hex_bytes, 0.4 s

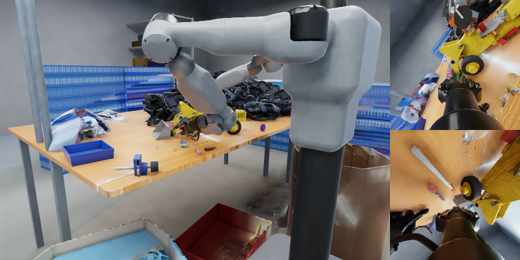R -131 234 1242, -70 48 -53, 41 -34 -85, 0. L -82 258 1092, -60 32 74, 63 76 18, 28. Camera 295, 0 23 97, 100 0 0

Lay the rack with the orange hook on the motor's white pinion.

8997C65A17C29D961BB1485379270A800800800AAC
